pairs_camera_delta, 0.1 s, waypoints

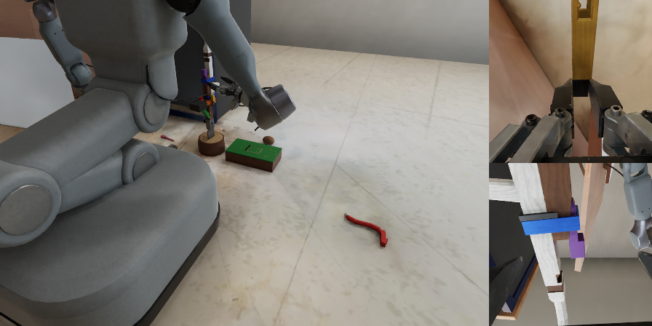R -131 -353 1225, -82 -49 29, -52 43 -74, 101. L -781 -187 1499, -12 72 68, -62 49 -62, 14. Camera 755, 0 -83 -56

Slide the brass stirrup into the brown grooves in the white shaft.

R: position x=+1 y=-1 z=+0 rotation rx=+0.4 ry=+0.1 rz=-0.1 grip=+1 | L: position x=+74 y=-23 z=-32 rotation rx=+1.3 ry=+5.0 rz=-11.0 grip=-14
